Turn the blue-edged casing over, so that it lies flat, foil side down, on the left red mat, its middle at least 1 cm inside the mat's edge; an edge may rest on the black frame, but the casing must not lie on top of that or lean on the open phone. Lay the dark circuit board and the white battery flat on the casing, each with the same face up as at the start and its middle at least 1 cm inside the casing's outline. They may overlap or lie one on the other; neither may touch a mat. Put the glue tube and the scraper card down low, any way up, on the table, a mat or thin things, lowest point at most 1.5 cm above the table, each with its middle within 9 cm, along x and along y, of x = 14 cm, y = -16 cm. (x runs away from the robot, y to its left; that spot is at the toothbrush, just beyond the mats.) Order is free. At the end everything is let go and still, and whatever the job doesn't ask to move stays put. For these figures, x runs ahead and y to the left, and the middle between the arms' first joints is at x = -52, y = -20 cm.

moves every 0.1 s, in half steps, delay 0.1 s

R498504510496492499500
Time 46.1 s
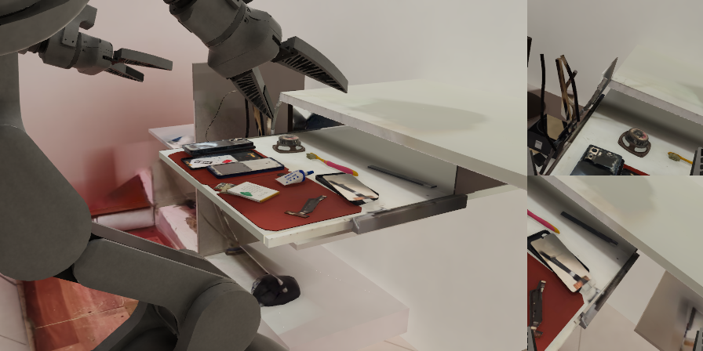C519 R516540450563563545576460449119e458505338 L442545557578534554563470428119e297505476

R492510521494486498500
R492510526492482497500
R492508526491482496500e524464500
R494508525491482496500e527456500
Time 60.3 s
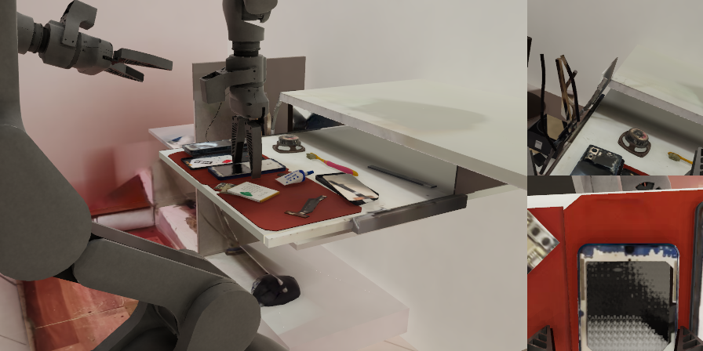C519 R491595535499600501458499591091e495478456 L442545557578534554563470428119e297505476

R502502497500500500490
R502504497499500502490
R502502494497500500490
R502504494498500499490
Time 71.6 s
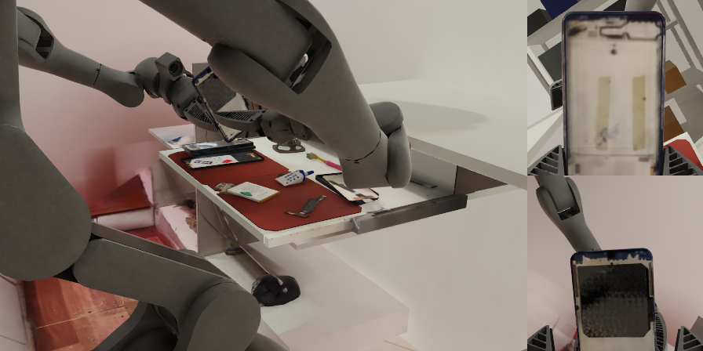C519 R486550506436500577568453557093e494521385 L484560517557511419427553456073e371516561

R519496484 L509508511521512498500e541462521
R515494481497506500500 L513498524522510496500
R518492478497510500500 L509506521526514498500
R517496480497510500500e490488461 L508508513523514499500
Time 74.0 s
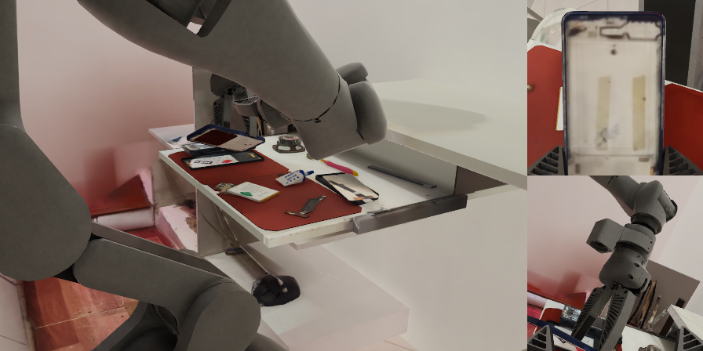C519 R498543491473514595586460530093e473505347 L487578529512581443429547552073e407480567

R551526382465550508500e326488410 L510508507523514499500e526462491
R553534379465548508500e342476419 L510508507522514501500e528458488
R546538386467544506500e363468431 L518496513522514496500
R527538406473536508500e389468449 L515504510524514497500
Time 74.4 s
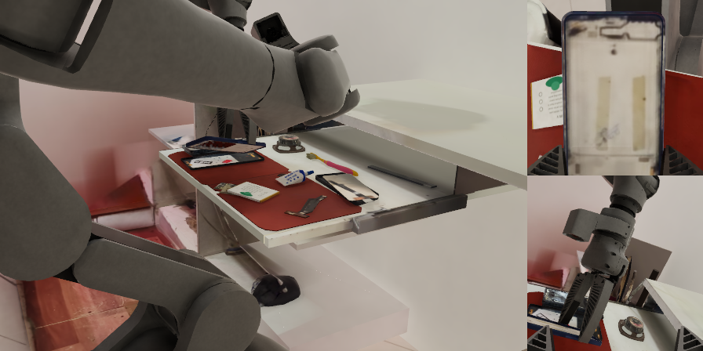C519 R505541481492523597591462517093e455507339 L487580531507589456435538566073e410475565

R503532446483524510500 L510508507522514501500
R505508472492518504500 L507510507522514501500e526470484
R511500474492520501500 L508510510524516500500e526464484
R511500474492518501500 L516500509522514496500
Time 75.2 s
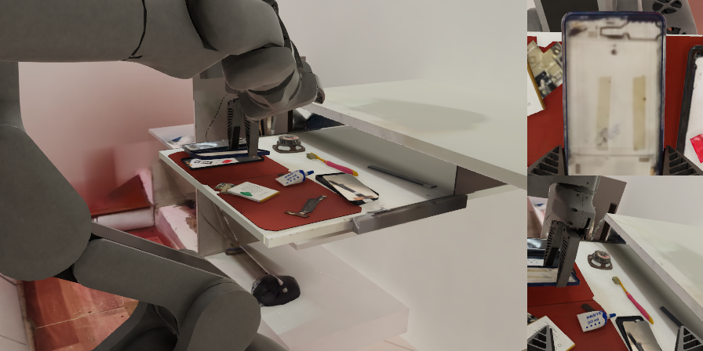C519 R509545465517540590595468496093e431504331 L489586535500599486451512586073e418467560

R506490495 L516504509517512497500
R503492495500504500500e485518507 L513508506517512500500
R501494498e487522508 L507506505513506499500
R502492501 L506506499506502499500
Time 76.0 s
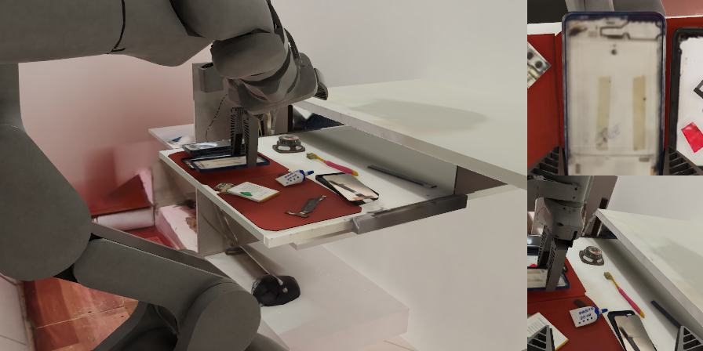C519 R511543464521541589594467493093e427506332 L490590537499600499458501591073e424463555

R499492504e497516508 L504508501
R500492503 L503510500
R500494503 L502510501
R499496502 L502508501e507494493
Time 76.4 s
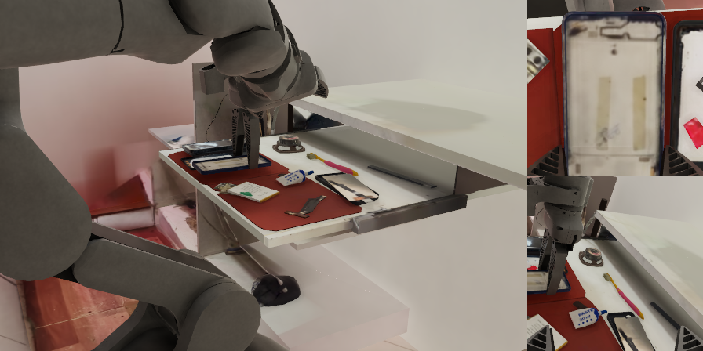C519 R511542464521540589594468493093e427508333 L490591537500600499459501591073e424463555

R499496502 L503508500e509494491
R499496502 L510500500503500500500
L506502499
L503504500
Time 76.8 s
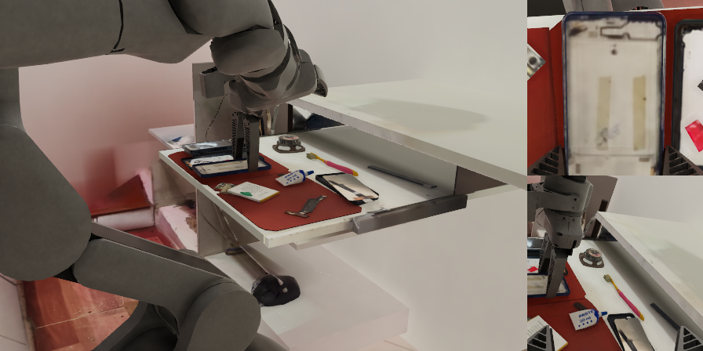C519 R510542464520540589594467493093e427508333 L490593537500600500459500591073e426463554

L502504501
L503506500
L503508500
L501508498
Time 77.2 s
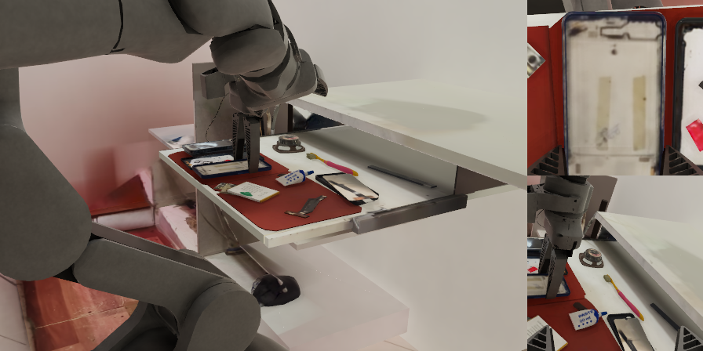C519 R510542464521540589594467493093e427508333 L490594537499600500459499591073e426463553

L500508500
L502508501
L500506500500500497514
L500504500501500498511
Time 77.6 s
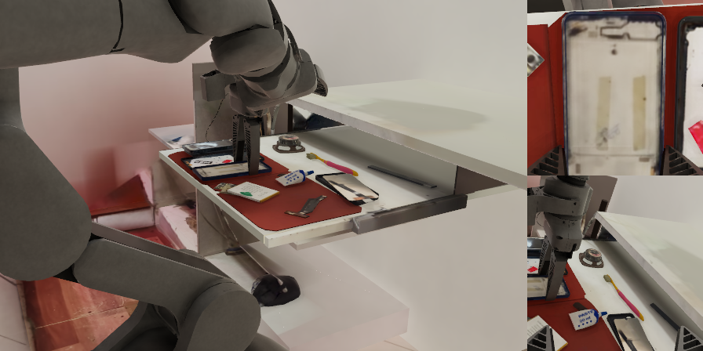C519 R510542464521540589594467493093e427508333 L490595537500600501459499591075e426464553

L500502500500500500507
hold
hold
hold
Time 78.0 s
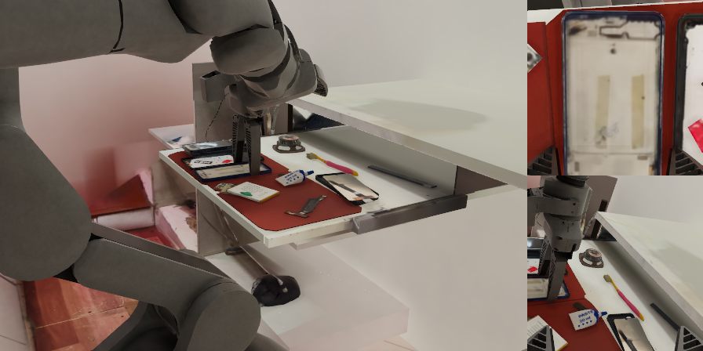C519 R510542464521540589594467493093e427508333 L491595538500600501459499591083e426464554

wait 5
L502486501
L502474501
L503460495500506500500
L505456486500512500500
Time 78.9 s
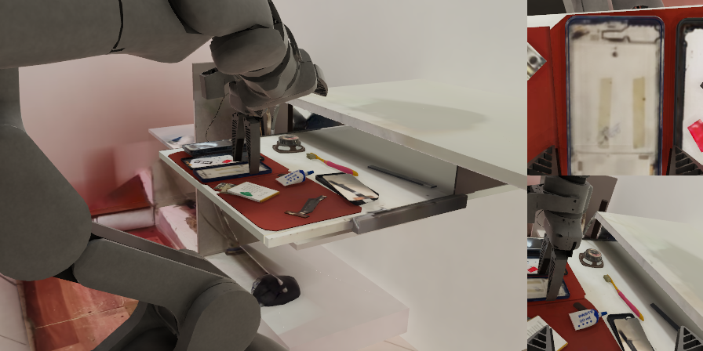C519 R510542464521540589594467493093e427508333 L490593537500600500460500592083e426462553

L509466470501524498500
L513480458501534498500
L512488455500538500500
L512488455500538500500
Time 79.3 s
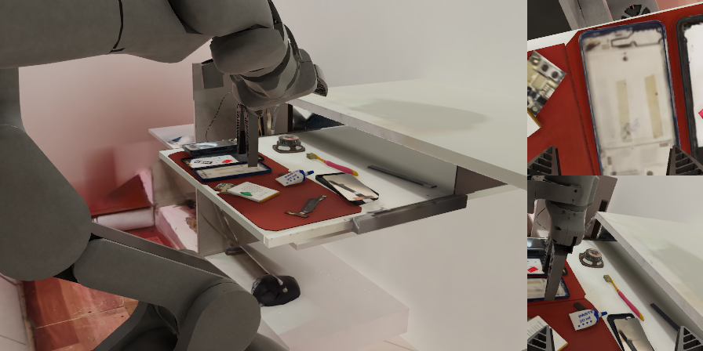C519 R510542464521540589594467493093e427508333 L492587530500600500480500598083e428460550

L511490454500538500500
L511492454500538500500
L509494455500538500500
L508494454500538500500
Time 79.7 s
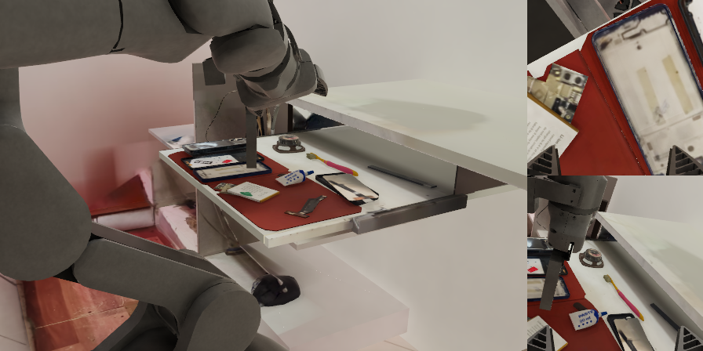C519 R510542464521540589594467493093e427508333 L494585522501600500504500600083e433459545

L506494453500536500500
L507494451499536502500e525490461
L507494451500538503500e525486457
L512486455503538500500
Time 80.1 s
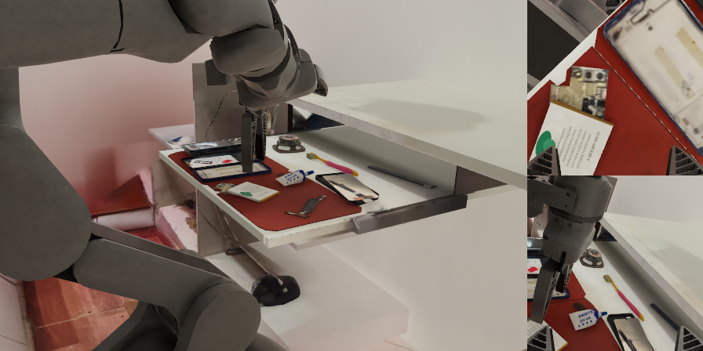C519 R510542464520540589594467493093e427508333 L496585513500600500530500596083e436460540

L508492471500522500500
L500498473499518502500
L506496475500522500500e511474471
L506496467500524500500e511464464
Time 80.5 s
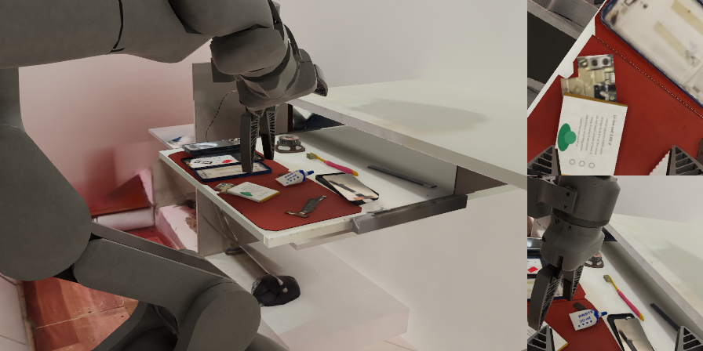C519 R510542464520540589594467493093e427508333 L497584507499600500546500589083e439459535

L517488480501514496500
L513490485500512497500
L509494487501512498500
L507492483501512498500e505466469
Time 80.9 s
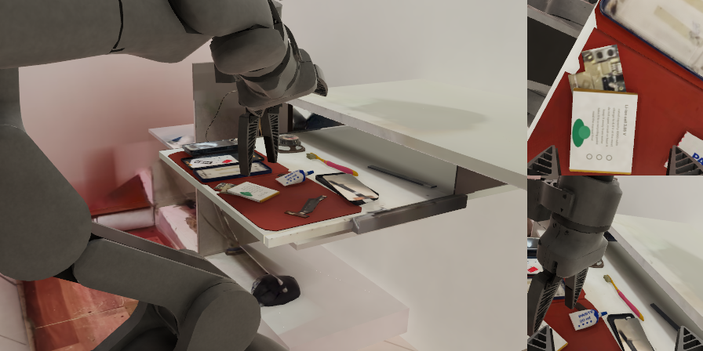C519 R510542464520540589594467493093e427508333 L498583503500600500555500583083e441455530

L505494486501510498500e504460463
L516486484498510496500
L511488484500510497500
L510494490501510498500e502474470
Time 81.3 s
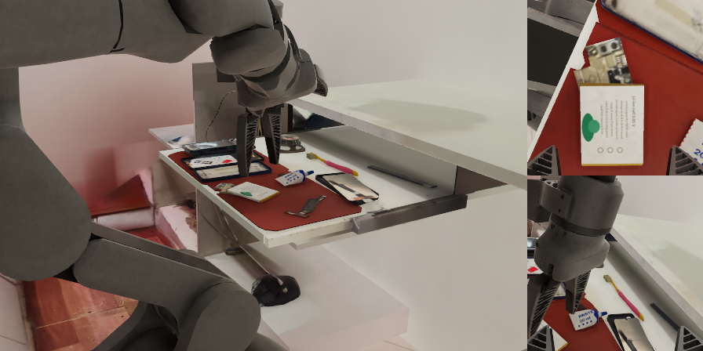C519 R510542464520540589594467493093e427508333 L498582500500600500561500579083e441450525

L509496491501508498500e501472467
L513490492
L506494495
L502496497
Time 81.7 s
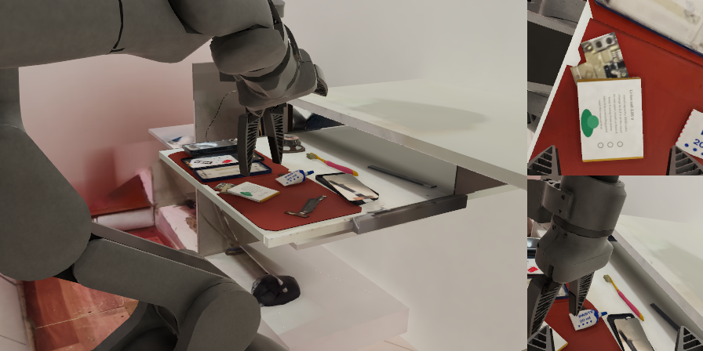C519 R510542464520540589594467493093e427508333 L499582499500600501564499577083e442447521

L502498497
L502498497
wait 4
L491520506500496500500
L486536510500492500500
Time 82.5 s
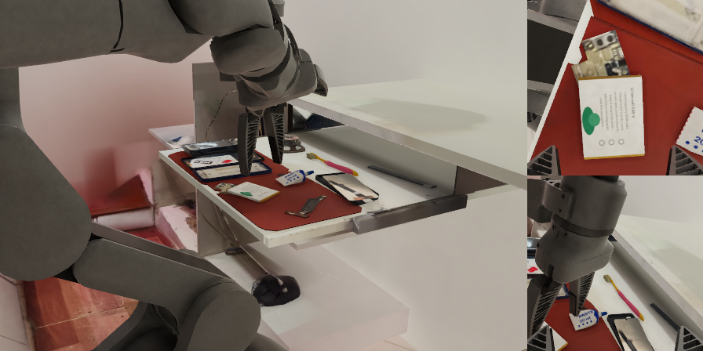C519 R510542464520540589594467493093e427508333 L499582499501600501564499577083e442447521

L483538510499494502500
L487534505499496502495e502506497
L490530503500496500495e503502492
L500520500
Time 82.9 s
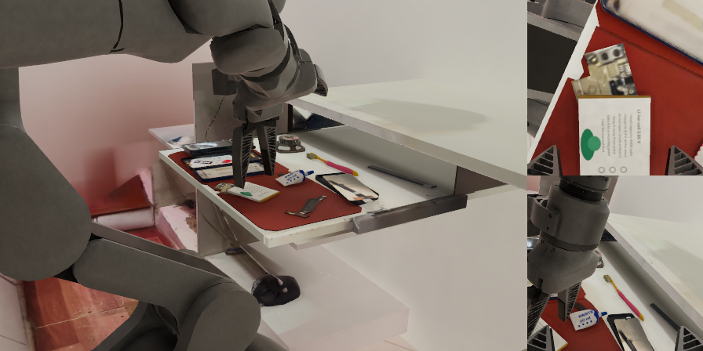C519 R510542464520540589594467493093e427508333 L496589501500600500561500580080e442450523

L499518502
L496518502
L496516502500498500500
L498514503
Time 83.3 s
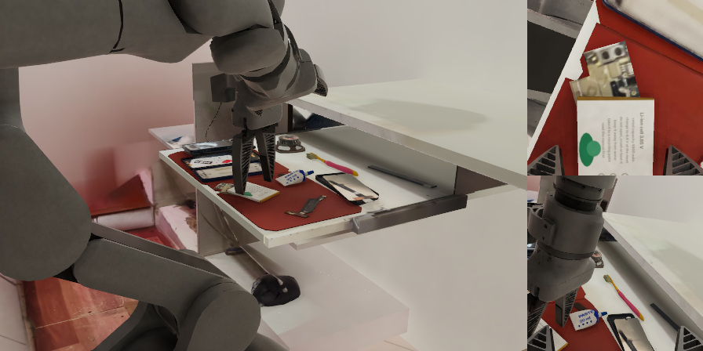C519 R510542464520540589594467493093e427508333 L496592501500600500560499580078e443451522

L497514500e502500490
L498514499e504500488
L503506495
L502504497498500499495
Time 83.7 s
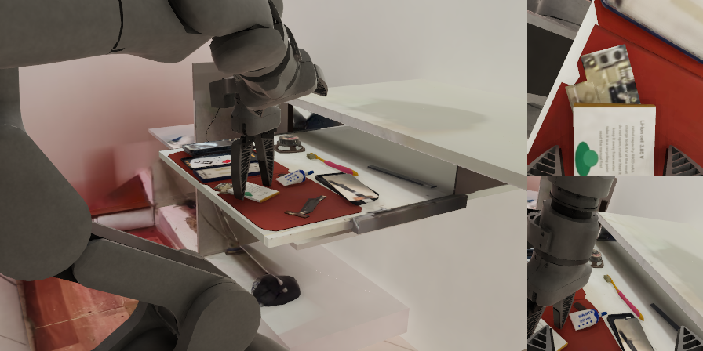C519 R510542464520540589594467493093e427508333 L495595502500600501560499580078e443451521

L501504498500500500495
L500502500500500500494
L497502500500500500494
L497502500499500502494
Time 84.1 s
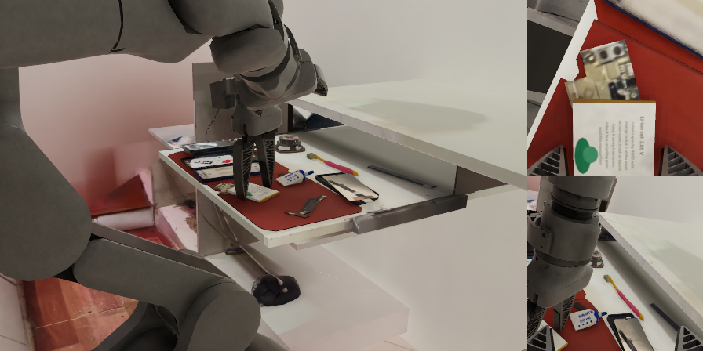C519 R510542464520540589594467493093e427508333 L496595501501600500560499580070e443452521

L500502500499500502494
L500502503500500500494
L498502503502500501494
L499500502500500500494
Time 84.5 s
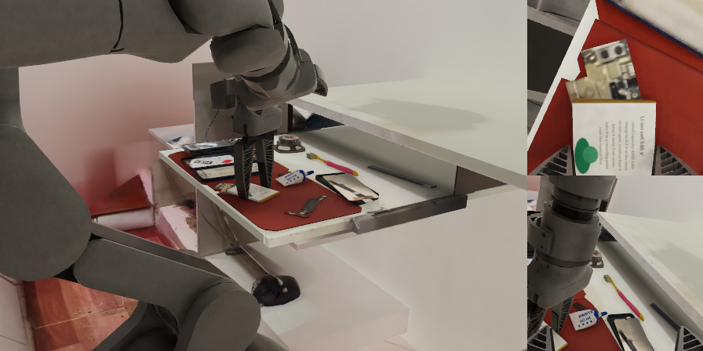C519 R510542464520540589594467493093e427508333 L496595501501600500560500580060e443452521

L497500500500500500495
L498500499500500500495
L500500500500500500507
hold
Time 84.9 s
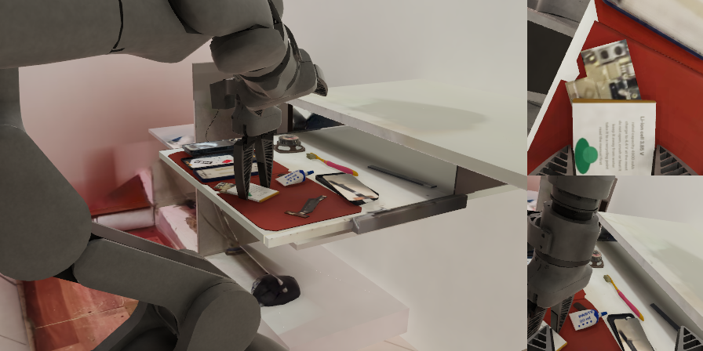C519 R510542464520540589594467493093e427508333 L496595501501600500560500580060e443452522

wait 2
L500490500
L500478500
L500460507500504500500
L501448513
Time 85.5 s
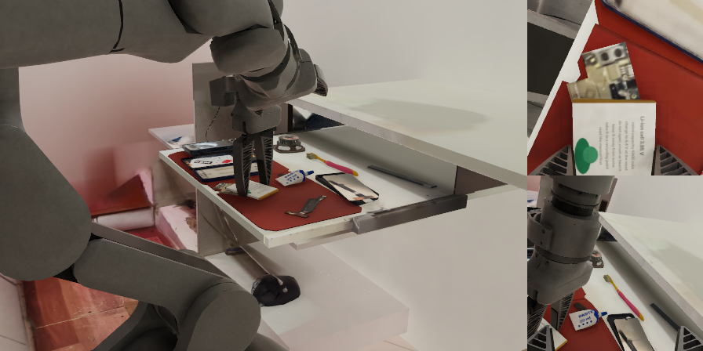C519 R510542464520540589594467493093e427508333 L495592501500600500560500580060e442449523

L501462544501516498500
L497480567501528498500
L496490548500520500500
L498492545498520499500
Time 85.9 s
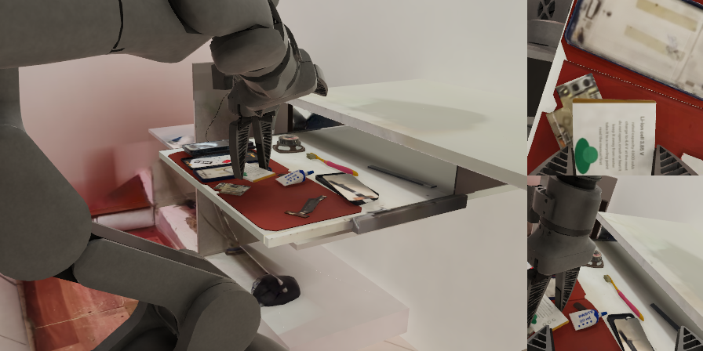C519 R510542464520540589594467493093e427508333 L494588510500600501569500572060e439445526

L499498560498526499500
L498498559498524499500
L500496556498524499500
L499496558500526497500
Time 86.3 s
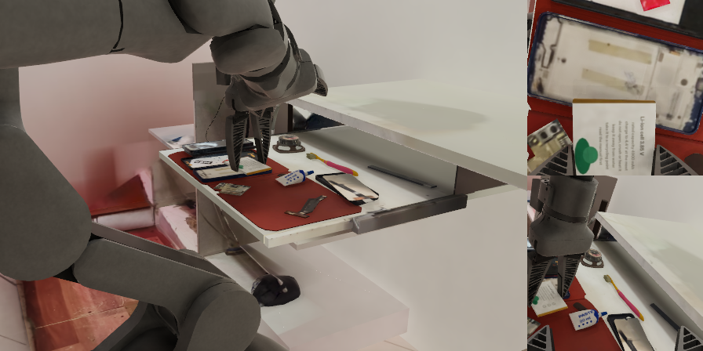C519 R510542464520540589594467493093e427508333 L492588523499600501582500557060e436442531

L500496552500524497500
L501496530498516499500
L503500524498512499500
L502506526498512499500
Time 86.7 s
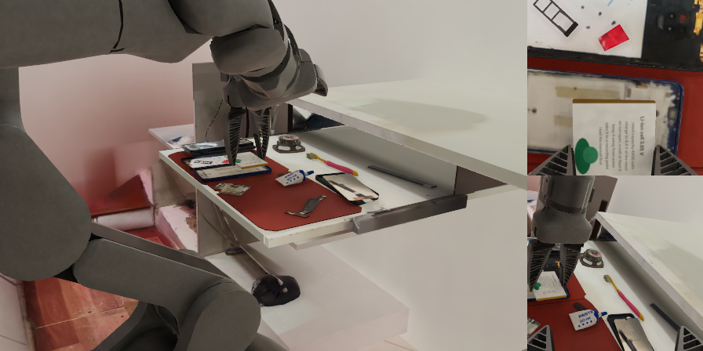C519 R510542464520540589594467493093e427508333 L491588531500600500588500548060e434441534

L503506524498510499500
L505504518498508499500
L502504514501506498500
L501504508
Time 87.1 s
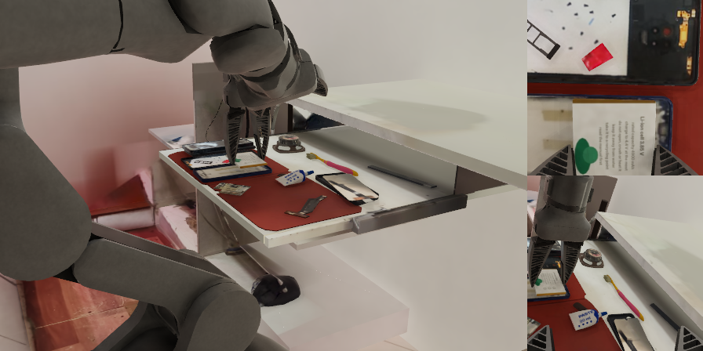C519 R510542464520540589594467493093e427508333 L491590535500600500591500542060e433442536

L502506504
L503510502
L504512501
L504512501
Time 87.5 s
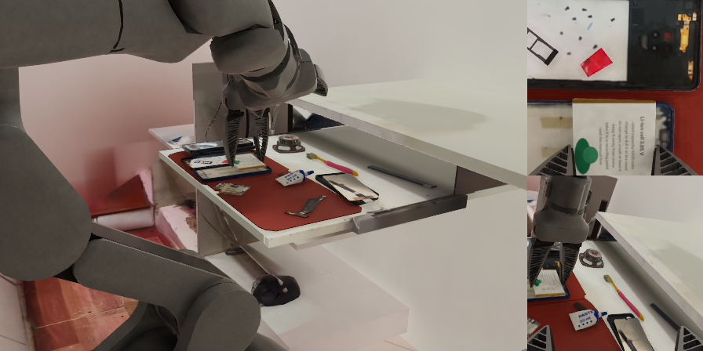C519 R510542464520540589594467493093e427508333 L491591536500600500591500541060e433443536

L504510501
L504506501498502499514
L506502499498502499512
L504500501500502500507
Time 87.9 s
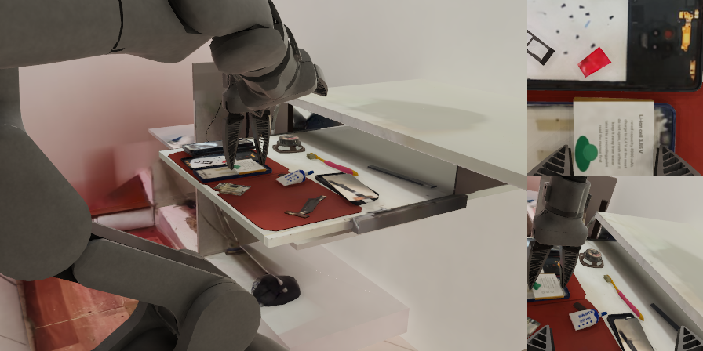C519 R510542464520540589594467493093e427508333 L491593536500600500591500541067e434444537

hold
hold
hold
hold
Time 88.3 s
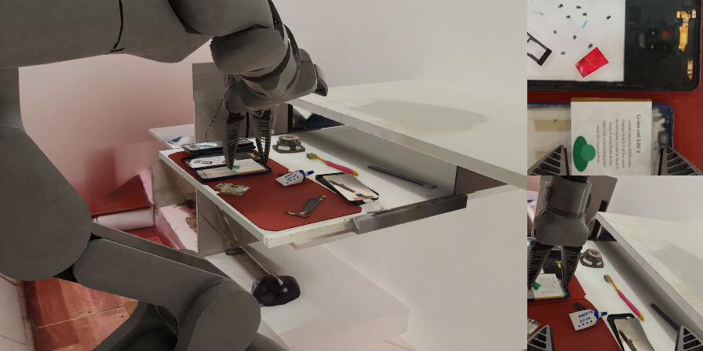C519 R510542464520540589594467493093e427508333 L491593536500600500591500541070e434444536

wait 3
L501488498
L501474498
L498470482500486500500
L495474465500472500500
L491482460501466498500
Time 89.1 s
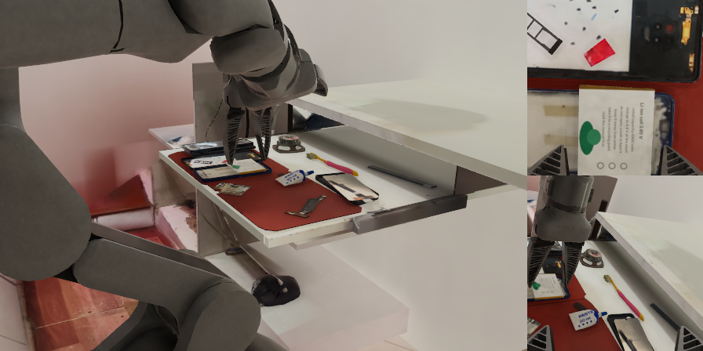C519 R510542464520540589594467493093e427508333 L491589533500600499589500546070e433442536

L491488457503464500500
L487490456502462501500
L485494455500462503500
L488494458502462501500
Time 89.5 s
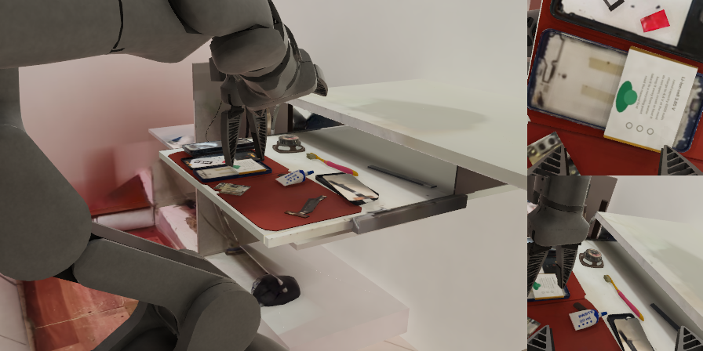C519 R510542464520540589594467493093e427508333 L490586523501600499574500567070e434441534

L489494456502462501500
L490498476502478501500
L491498481502482501500
L491494471500478503500
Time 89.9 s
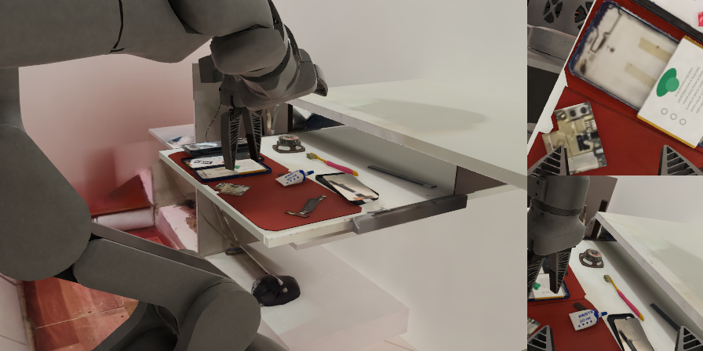C519 R510542464520540589594467493093e427508333 L489585515502600500558499582070e435442533

L493494471500478503500
L494496484502488501500
L495498487502490501500
L494496484500488500500
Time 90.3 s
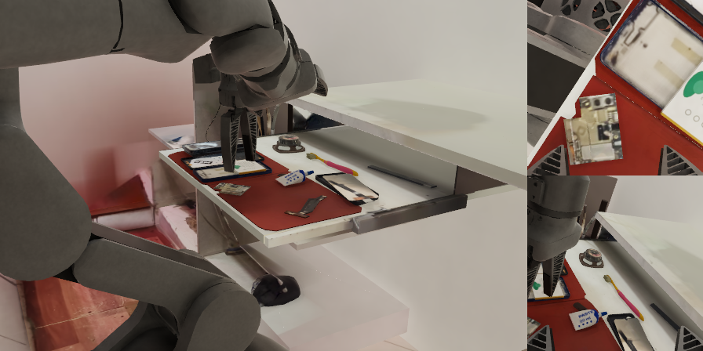C519 R510542464520540589594467493093e427508333 L488584511500600500547500588070e436442532

L499494487501488498500
L500494490500490500500
L500496490500492500500
L500496490500492500500
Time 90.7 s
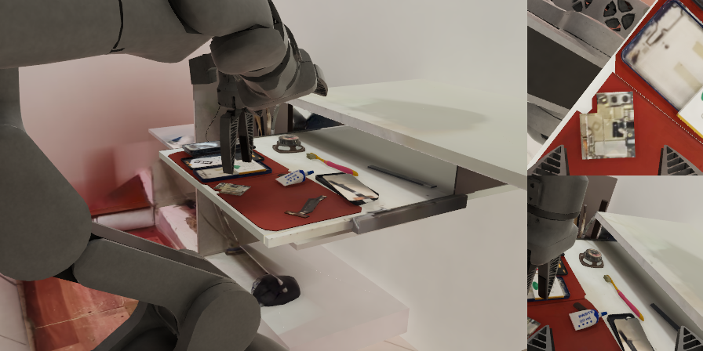C519 R510542464520540589594467493093e427508333 L487584508500600500540500592070e436441530

L500496490500492500500
L499496492500492500500
L501496496
hold
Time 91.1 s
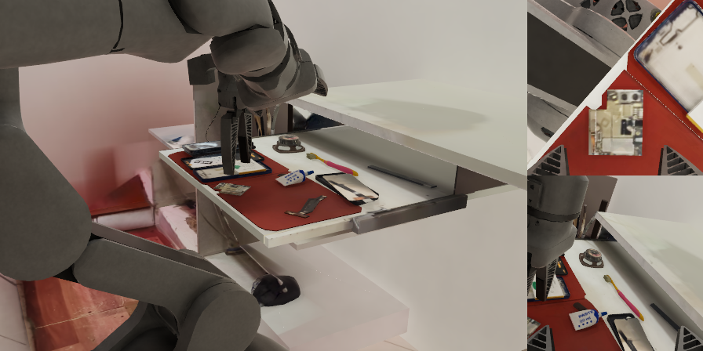C519 R510542464520540589594467493093e427508333 L487584506500600500536500593070e436441530

hold
hold
hold
hold
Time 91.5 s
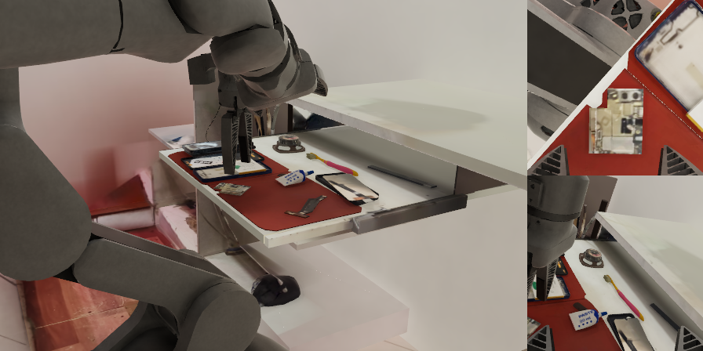C519 R510542464520540589594467493093e427508333 L487583506500600500535500594070e436441529

hold
hold
L492518504
L485534507500502500500
L485536507
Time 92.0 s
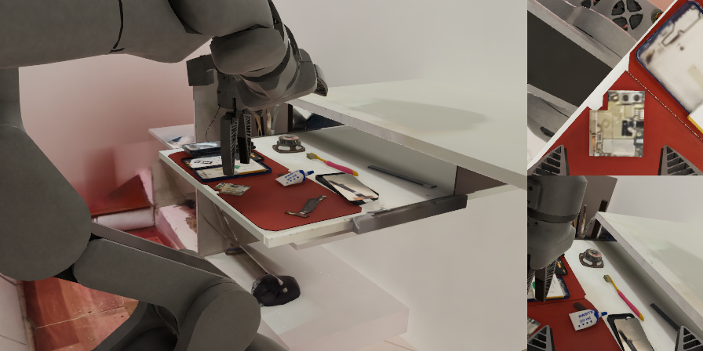C519 R510542464520540589594467493093e427508333 L487585506500600500535500594070e436441530

L489530505500502500496
L494528505
L495524504
L496520502
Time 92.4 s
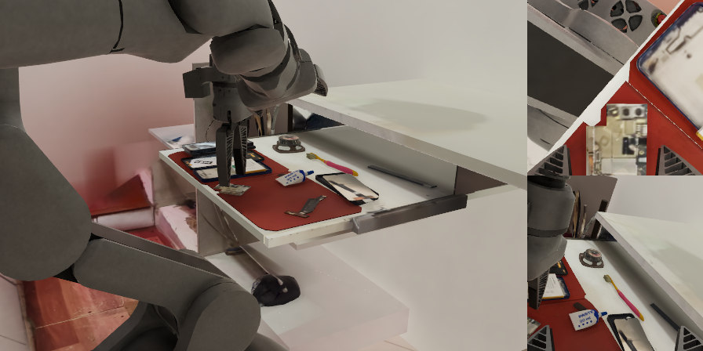C519 R510542464520540589594467493093e427508333 L485591507500600500536500593066e437445531

L498516503
L497514505
L498514503
L500514503
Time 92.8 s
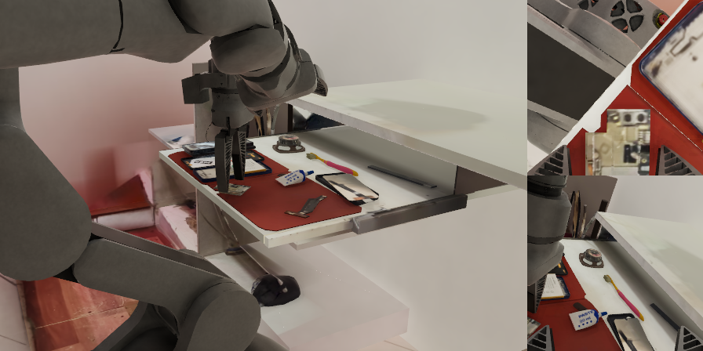C519 R510542464520540589594467493093e427508333 L484593507500600500536500593066e437446532

L500514503
L502512504
L502508504500502500495
L503504502500502500495
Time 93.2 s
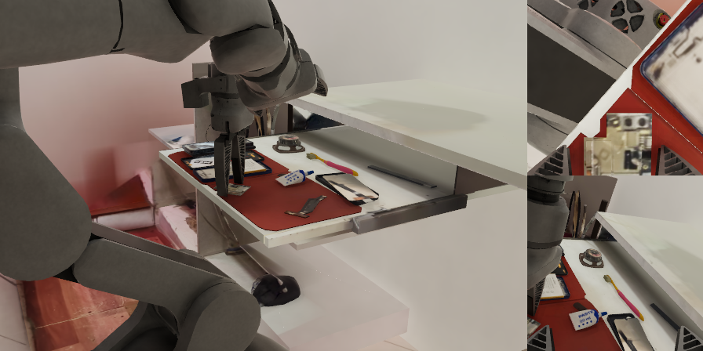C519 R510542464520540589594467493093e427508333 L484595507500600500536500593065e438448532

L500502500500500500495
L497502500500500500495
L497502500500500500495
L500502500500500500495
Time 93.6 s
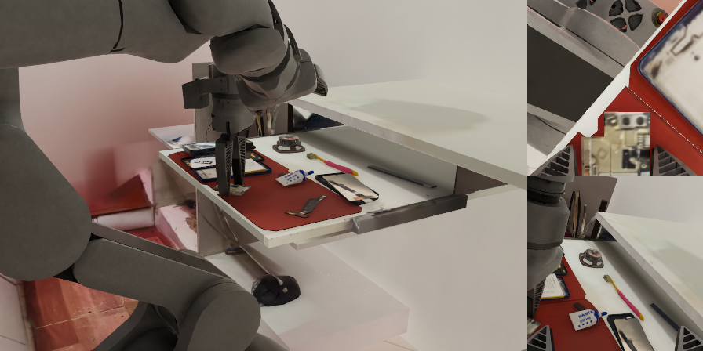C519 R510542464520540589594467493093e427508333 L484595507501600500537500593056e438448532

L500500500500500500495
L500500500500500500495
L500502500500500500495
L500502500500500500495
